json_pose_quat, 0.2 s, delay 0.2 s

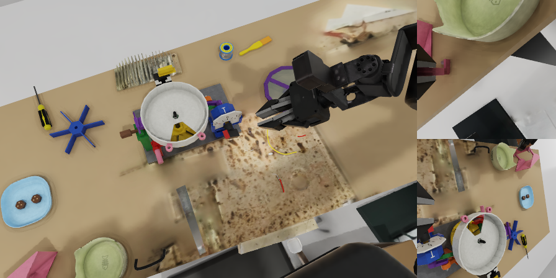R 356 -171 281, 24 68 -69, 95 -31 2, 17. L 205 417 61, 30 38 -88, -78 62 1, 10. Camera 167 39 822, 33 -14 -93, -38 -92 0
{"right": {"position": [0.356, -0.171, 0.281], "rotation": [0.222, -0.743, -0.543, -0.322], "gripper": 0.017}, "left": {"position": [0.205, 0.417, 0.061], "rotation": [0.222, -0.419, 0.873, 0.111], "gripper": 0.010}}

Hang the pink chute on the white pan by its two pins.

{"right": {"rotation": [0.222, -0.744, -0.542, -0.322], "gripper": 0.018}, "left": {"position": [0.205, 0.416, 0.091], "gripper": 0.000}}
